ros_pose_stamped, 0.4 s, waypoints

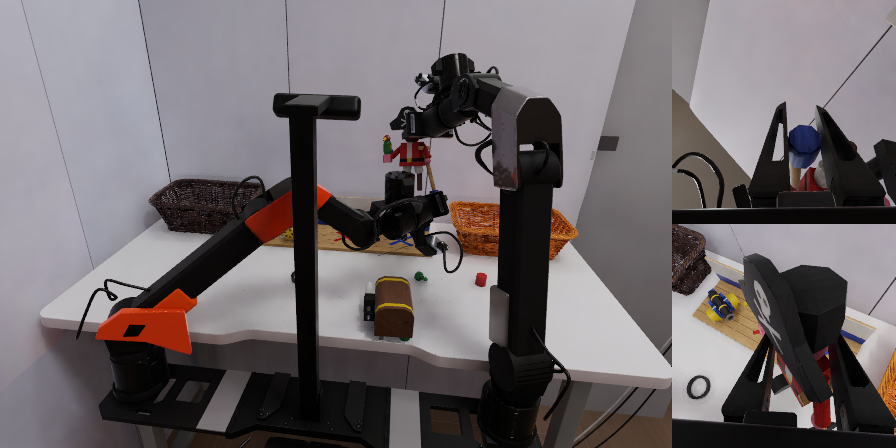R 422 -153 312, 76 44 -48, 45 -89 -11, 36. L 369 -223 183, 85 -52 0, 46 76 -47, 20. Camera -556 -117 520, 90 13 -41, 14 -99 1
right_pose: {position: {x: 0.4222, y: -0.1533, z: 0.3118}, orientation: {x: -0.843, y: -0.175, z: -0.483, w: 0.163}}
right_gripper: {position: 0.0364}
left_pose: {position: {x: 0.3685, y: -0.2227, z: 0.1834}, orientation: {x: 0.021, y: 0.707, z: -0.349, w: 0.615}}
left_gripper: {position: 0.0202}

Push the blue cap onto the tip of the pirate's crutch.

right_pose: {position: {x: 0.4221, y: -0.1590, z: 0.2977}, orientation: {x: -0.855, y: -0.170, z: -0.464, w: 0.156}}
right_gripper: {position: 0.0000}
left_pose: {position: {x: 0.3662, y: -0.2212, z: 0.1868}, orientation: {x: -0.001, y: 0.694, z: -0.353, w: 0.628}}
left_gripper: {position: 0.0000}
